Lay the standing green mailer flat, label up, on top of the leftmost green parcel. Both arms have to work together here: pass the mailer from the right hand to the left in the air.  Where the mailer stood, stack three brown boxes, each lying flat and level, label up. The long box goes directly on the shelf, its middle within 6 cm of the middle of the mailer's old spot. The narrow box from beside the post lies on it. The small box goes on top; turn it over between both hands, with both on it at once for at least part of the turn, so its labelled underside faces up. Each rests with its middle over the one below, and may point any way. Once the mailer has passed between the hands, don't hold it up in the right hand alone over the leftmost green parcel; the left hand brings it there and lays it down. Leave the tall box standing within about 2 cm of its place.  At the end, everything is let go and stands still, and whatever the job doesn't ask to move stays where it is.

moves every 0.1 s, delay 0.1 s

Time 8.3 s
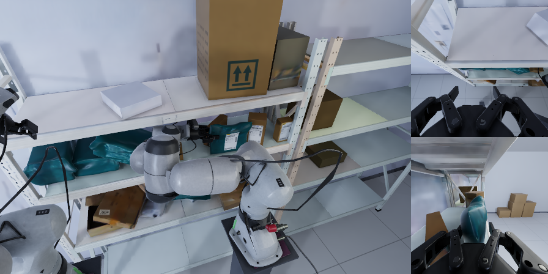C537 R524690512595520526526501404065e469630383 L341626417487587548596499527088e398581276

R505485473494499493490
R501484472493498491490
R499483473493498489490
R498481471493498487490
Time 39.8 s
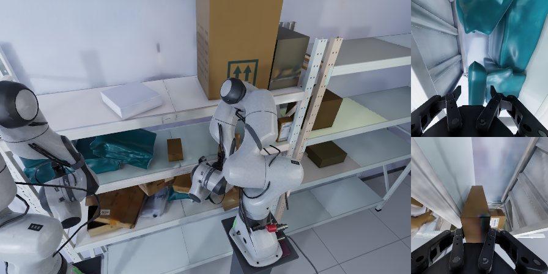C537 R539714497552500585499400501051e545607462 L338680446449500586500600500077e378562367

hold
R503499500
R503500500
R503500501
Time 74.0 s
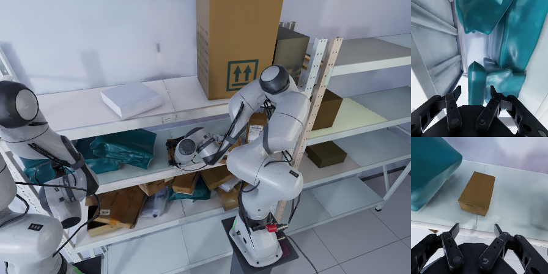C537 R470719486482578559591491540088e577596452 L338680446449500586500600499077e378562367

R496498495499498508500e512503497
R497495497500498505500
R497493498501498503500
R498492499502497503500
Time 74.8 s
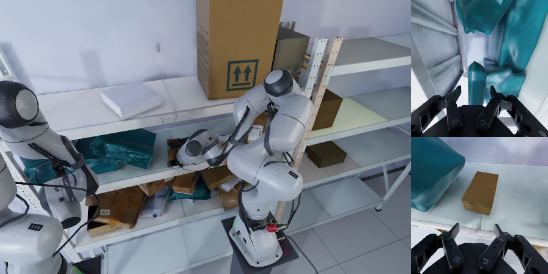C537 R468720485473577557591501541088e581600452 L338680446449500586500600499077e378562367

R503496501
R501496500
R500497500
R499498500
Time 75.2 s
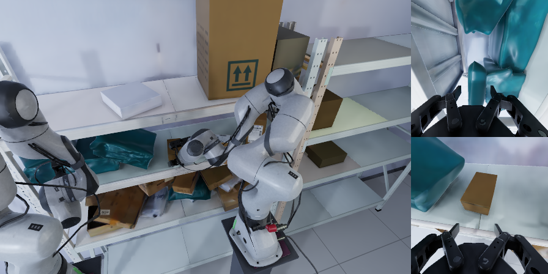C537 R469720485473577558591501542088e582599451 L338680446449500586500600499077e378562367

hold
hold
hold
hold
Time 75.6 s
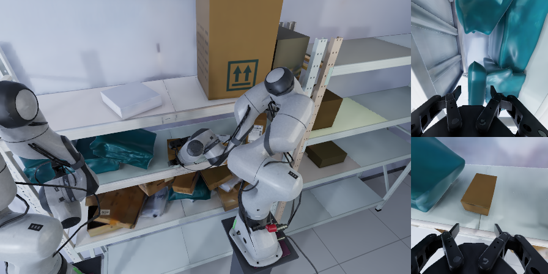C537 R469719485473577558591501542088e581598451 L338680446449500586500600499077e378562367

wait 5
R497501508
R494501516500499499500
R491501524
R489502527
R489504523
R490506517498498498500
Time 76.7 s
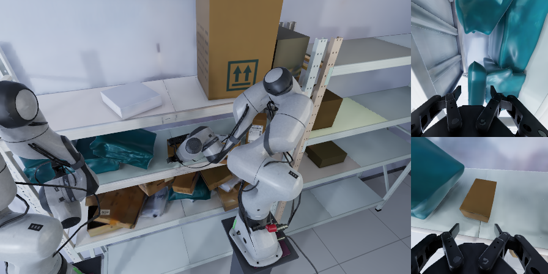C537 R467717491472575560591501541088e580598451 L338680446449500586500600499077e378562367

R490508511498498498500
R490509506498499498500
R491510503497499498500
R491510503497500498500
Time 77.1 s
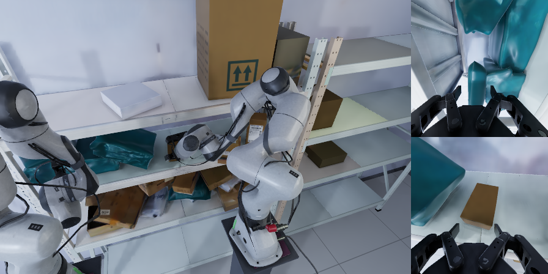C537 R464716494472575560591501541088e578598453 L338680446449500586500600499077e378562367

R494511504497504498500
R497511506497507498500
R498511507498511498500
R497510508498515498500e483511511
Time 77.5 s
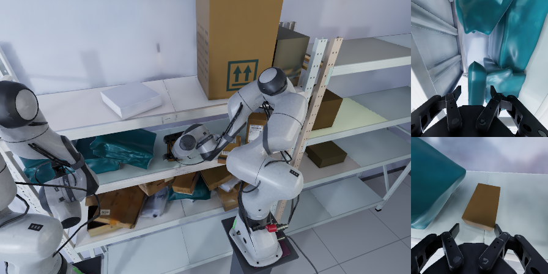C537 R462717495474575560592501539088e575599454 L338680446449500586500600499077e378562367

R497509507498516498500e481510511
R496507507498515499500
R498505507499512499500
R500506508498509499500
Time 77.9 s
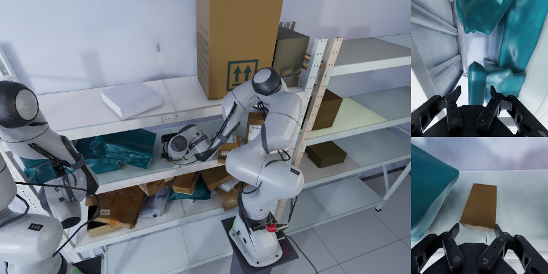C537 R460718497483576563597501526088e570600456 L338680446449500586500600499077e378562367

R503507509498507499500
R504507511498506498500
R504508511498505498500
R504509510497504498500
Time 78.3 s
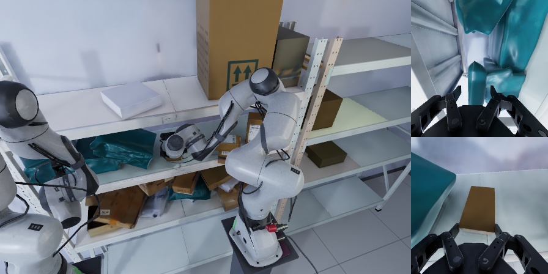C537 R459717499486575565598501521088e568600457 L338680446449500586500600499077e378562367

R504509509497504498500
R504510509497504498500
R504510509497504498500
R504511510497504497500
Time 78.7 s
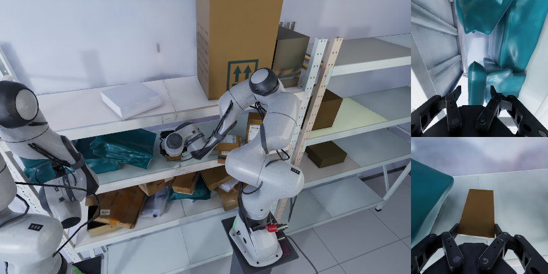C537 R459716502487575565598502518088e568601457 L338680446449500586500600499077e378562367

R504511507497503497500
R505512504497502497500
R505512501497501497500
R506513500497501497500
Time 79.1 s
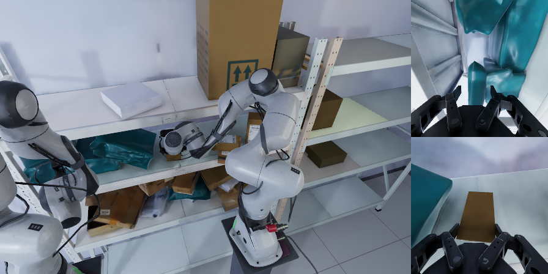C537 R459716504487575565599503516088e567601458 L338680446449500586500600499077e378562367

R506513500497501497500
R506513501497501497500
R506512501498501497500
R504509501498500497500
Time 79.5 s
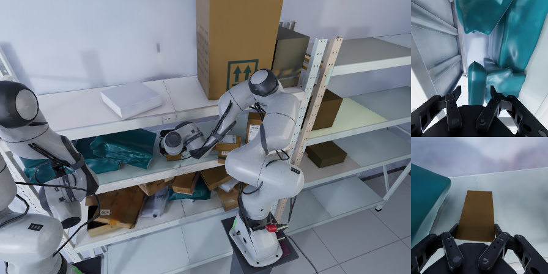C537 R460717504489576564599502515088e567602458 L338680446449500586500600499077e378562367

R502506500
R500502500
hold
hold
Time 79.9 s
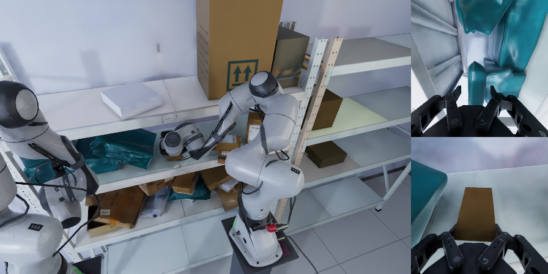C537 R460720504490577563599500515088e568605459 L338680446449500586500600499077e378562367

R500498500
R501498500
R501498500
R501498501
R501498501
R501498501
R501498501
R501497501 L504499499497497502512
R502497501 L508498499493493504512
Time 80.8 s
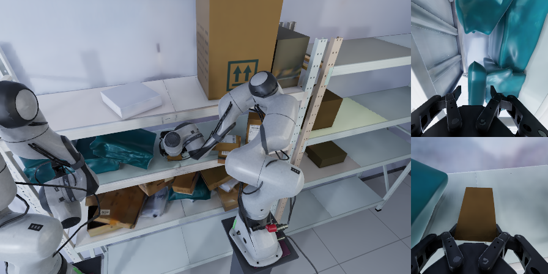C537 R460720504490577563599500515088e568605459 L338680446449500586500600499078e379561367

R501497500501500500460 L515496499488490507510
R501498500501500500460 L521493501485489508500
R501499499500500500460 L524489501483489508500
R501500498500500500460 L525486498482489508500
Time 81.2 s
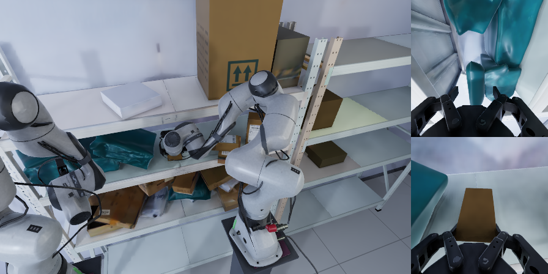C537 R460719505491577563599500515085e568604459 L341680445440505580494599489088e381560364

R501500498500500500460 L527484494479488508500
L529483491477488508500
L532482486475490508500
L534480483474492507500
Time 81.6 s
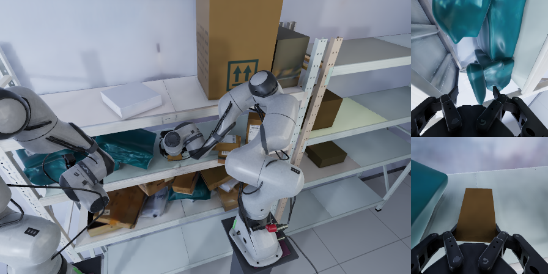C537 R460719504491577563599500515085e568604459 L348678442428513568488594469088e384557354

R502487494 L534479479473494507500
R503475489 L534478477473496506500
R508471479501502497490 L533477474474498506500
R514470471502503493490 L533477471475500506500
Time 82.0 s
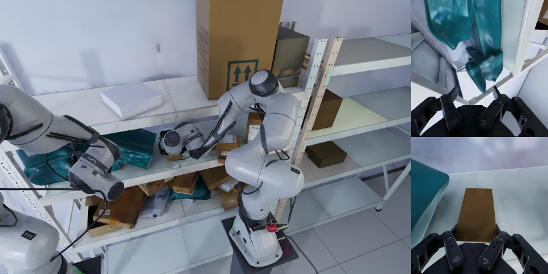C537 R460717502491577563599499515085e567602458 L357673434421523557485582445088e384555342

R520473465503504488490 L532478469476502506500
R523475462503505485490e478461480 L532478466477504506500
R523475462503507482490e471461479 L530477464478505507500
R522473464503508481490 L528476462479506509500
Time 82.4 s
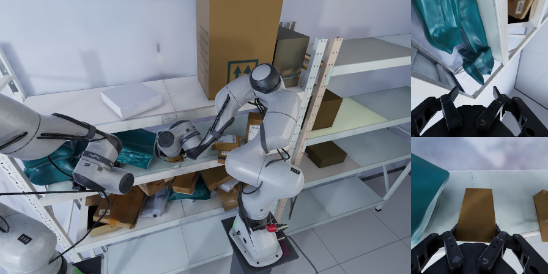C537 R466711491503578562599488511085e564594454 L367669425419531549481566428088e381555329

R520468466504509480490 L527474463482507508500
R519466468504509480490 L527474464485507507500
R518464470503510481490 L528473466488507505500
R518464471502512482490e464476479 L529472467489507503500
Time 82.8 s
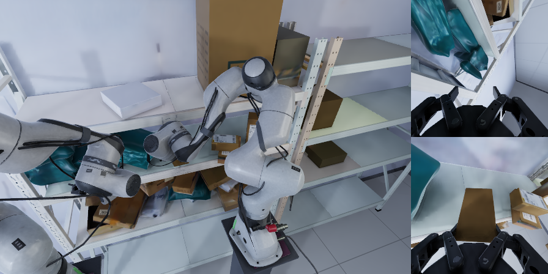C537 R473704479525575562594467501085e554585449 L375664414418533547474551418088e375556319

R516463473502514483490e465479480 L530470470493507501500
R515461475502515484490 L531469471496507498500
R513460476503516485490 L533467473499507496500
R512460475502517486490 L534466474500507494500
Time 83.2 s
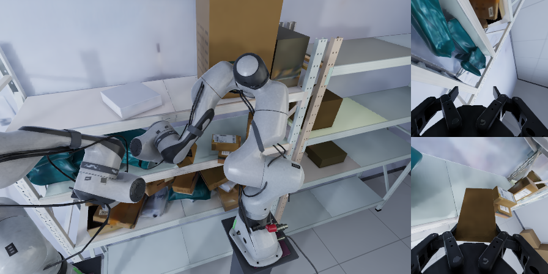C537 R480695468547567558586450488085e544579444 L384658404420536548470546417088e367559310

R512461474502519487490 L536466475503508493500
R513462473502520487490e471493484 L537466476506508492500
R513464473503522488490e472494484 L537467476508509492500
R513465474504523489490 L537468476509509492500
